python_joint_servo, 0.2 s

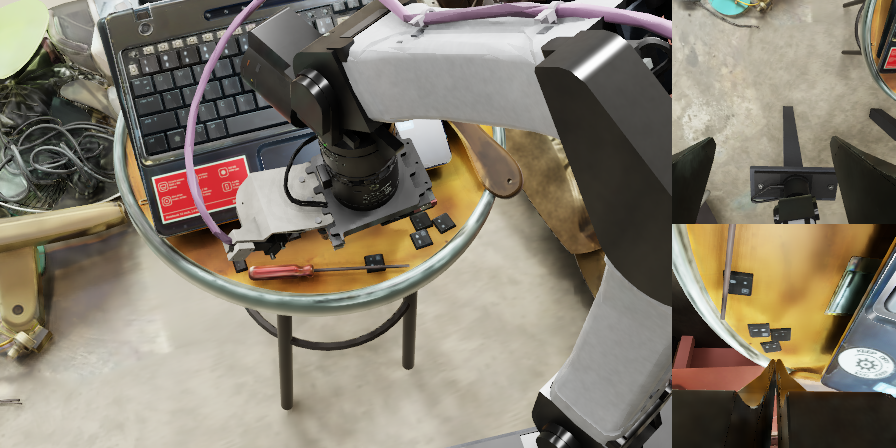R joints 30 95 55 -50 9 -67, 252 -153 45, 8 -13 -99, 99 12 6, 0. L joints 12 86 110 -87 5 9, 277 280 317, 47 2 -88, 3 -100 0, 87. Camera -120 4 713, 48 -12 -87, -23 -97 0
right.servo_j([0.517, 1.659, 0.966, -0.875, 0.152, -1.172])
right.gripper.move(0.000)
left.servo_j([0.208, 1.499, 1.927, -1.513, 0.082, 0.158])
left.gripper.move(0.087)

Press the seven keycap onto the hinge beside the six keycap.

right.servo_j([0.502, 1.638, 0.934, -0.847, 0.137, -1.202])
